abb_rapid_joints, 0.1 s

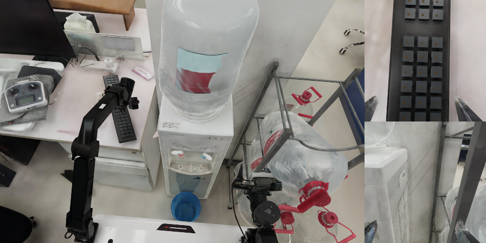R joints 5 1 1 1 3 -1, 244 -292 168, 100 1 -3, 1 -100 2, 88. L joints -8 134 118 -50 -24 -26, 541 301 59, 34 36 -87, 43 -88 -19, 87. Camera -81 -44 932, 55 3 -84, 8 -100 1
T_ROB_R: MoveAbsJ [4.6,1.1,1.0,0.8,2.9,-0.6], vmax, fine, tool0;
T_ROB_R: g_MoveTo 87.8;
T_ROB_L: MoveAbsJ [-7.8,134.4,117.7,-49.9,-24.0,-25.5], vmax, fine, tool0;
T_ROB_L: g_MoveTo 87.2;

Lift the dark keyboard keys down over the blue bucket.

T_ROB_L: MoveAbsJ [-7.5,135.3,117.2,-47.8,-23.9,-24.3], vmax, fine, tool0;
